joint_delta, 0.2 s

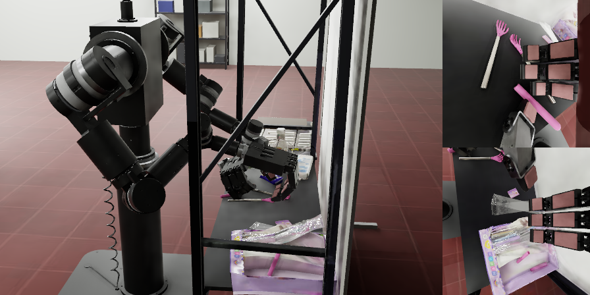R joints 127 -86 -127 -97 -29 68 52, 548 -199 219, 59 70 -40, 49 -70 -52, 32, tips -22 93 158, -36 125 154, -39 144 129, -36 164 103. L joints 42 77 146 37 41 79 137, 385 140 6, -59 -39 -71, -58 82 3, 10, tips -19 -100 153, -24 -121 139, -40 -125 104, -39 -144 80. Camera 518 -1775 925, -10 93 -34, 99 10 0

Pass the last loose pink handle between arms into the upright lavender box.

R500500500500500500500499t500500500i500500500m500500500r500500500 L500496499510501496494498t499500500m500502499r500502498
